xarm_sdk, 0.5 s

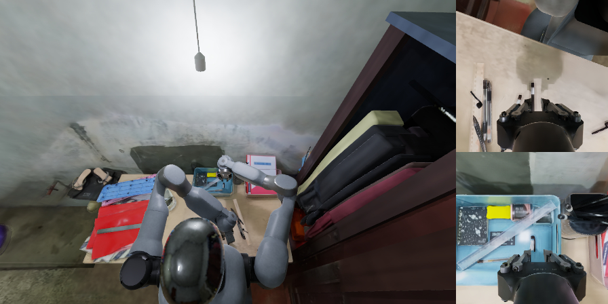R 569 -65 100, 18 0 -98, 0 -100 0, 25. L 201 -75 35, -7 -2 -100, -35 94 0, 19. Camera -62 -65 1238, 62 -2 -79, 0 -100 2
right.set_servo_cartesian([569.3, -65.4, 100.5, -179.9, -10.2, 0.0])
right.set_gripper_position(205)
left.set_servo_cartesian([201.4, -74.8, 35.3, 179.9, -4.1, -159.5])
left.set_gripper_position(163)

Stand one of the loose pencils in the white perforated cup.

right.set_servo_cartesian([569.4, -65.5, 100.5, -179.9, -10.2, 0.0])
right.set_gripper_position(210)
left.set_servo_cartesian([201.8, -82.1, 31.7, 179.9, -4.0, -159.6])
left.set_gripper_position(154)
